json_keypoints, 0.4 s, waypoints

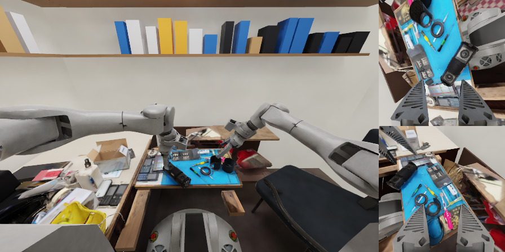R 391 -168 111, 28 47 -83, 91 -41 7, 107. L 321 125 112, 34 2 -94, -90 28 -32, 112. Base. Camera -240 24 606, 89 0 -46, -1 -100 0
{"right": {"points": [356.9, -224.4, 210.8, 333.2, -141.4, 106.0, 448.5, -193.7, 115.4]}, "left": {"points": [280.3, 123.1, 224.5, 261.1, 143.4, 90.3, 380.9, 106.5, 132.9]}, "base": [0.0, 0.0, 0.000]}

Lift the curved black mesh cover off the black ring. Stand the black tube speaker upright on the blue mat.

{"right": {"points": [358.4, -221.3, 212.6, 317.8, -149.2, 104.8, 440.4, -184.0, 110.9]}, "left": {"points": [259.6, 93.4, 215.1, 236.5, 142.0, 89.1, 348.3, 75.8, 112.3]}, "base": [-0.3, 0.0, 0.000]}
